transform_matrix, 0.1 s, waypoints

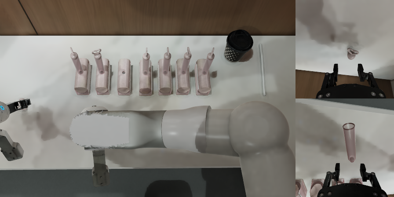R 410 147 59, 28 16 -95, -18 98 11, 43. L 495 398 64, 54 7 -84, -24 97 -7, 42. Camera 146 3 872, 42 -1 -91, 1 -100 2
right matrix: -0.942 -0.177 0.283 0.410 -0.135 0.977 0.162 0.147 -0.306 0.115 -0.945 0.059; gripper: 0.043
left matrix: -0.809 -0.239 0.537 0.495 -0.239 0.968 0.070 0.398 -0.536 -0.072 -0.841 0.064; gripper: 0.042

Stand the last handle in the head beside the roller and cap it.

right matrix: -0.926 -0.239 0.292 0.400 -0.206 0.968 0.140 0.152 -0.316 0.069 -0.946 0.058
left matrix: -0.812 -0.205 0.547 0.490 -0.193 0.978 0.081 0.401 -0.551 -0.040 -0.833 0.058; gripper: 0.043
